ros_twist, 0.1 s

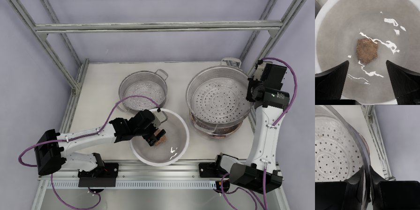R 262 -414 314, 67 -30 -68, -25 -95 17, 9. L 165 22 130, 37 -56 -74, -83 -56 0, 84. Camera -165 -16 953, 51 2 -86, 1 -100 -2

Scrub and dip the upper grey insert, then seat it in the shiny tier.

right_twist: {linear: {x: -0.005, y: -0.037, z: -0.098}, angular: {x: 0.19, y: 0.07, z: -0.26}}
right_gripper: {position: 0.000}
left_twist: {linear: {x: -0.006, y: -0.002, z: -0.001}, angular: {x: -0.03, y: 0.01, z: 0.01}}
left_gripper: {position: 0.084}
